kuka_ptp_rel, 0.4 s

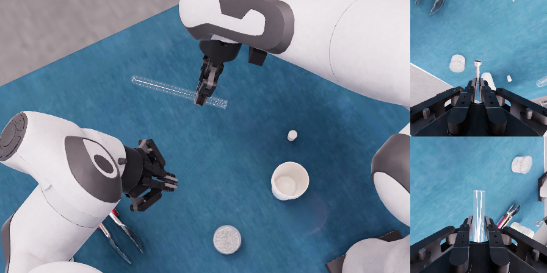R joints 21 12 -11 -125 36 117 67, 463 -64 166, -30 44 -85, -75 44 50, 19. L joints -7 -16 -5 -154 -40 120 -90, 319 71 204, -26 -50 -83, 86 -50 3, 5. Camera 128 83 1112, 25 -12 -96, -42 -91 0

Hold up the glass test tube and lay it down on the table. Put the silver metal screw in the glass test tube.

R: PTP_REL {A1 -1.55, A2 1.00, A3 -2.58, A4 1.58, A5 2.98, A6 -7.57, A7 30.33}
R: GRIP(0.1)
L: PTP_REL {A1 -6.86, A2 0.48, A3 -0.20, A4 3.00, A5 -9.28, A6 -4.72, A7 19.57}
L: GRIP(0.0)
